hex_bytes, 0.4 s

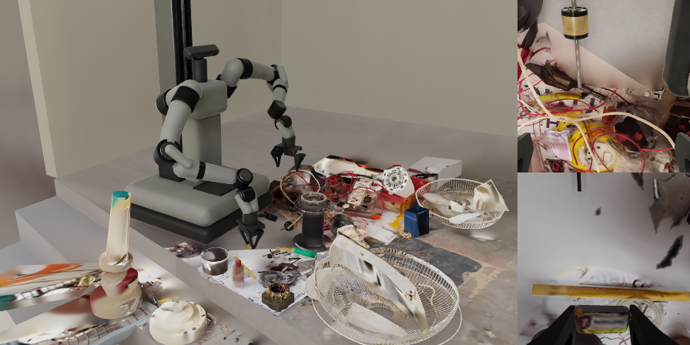R -29 852 1553, 1 100 -1, 56 -2 -83, 33. L 123 664 1892, -2 100 0, -84 -2 55, 89. Camera 938, 0 34 94, 100 0 0

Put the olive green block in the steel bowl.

7E78007FC800800800FFF800800800800800800026
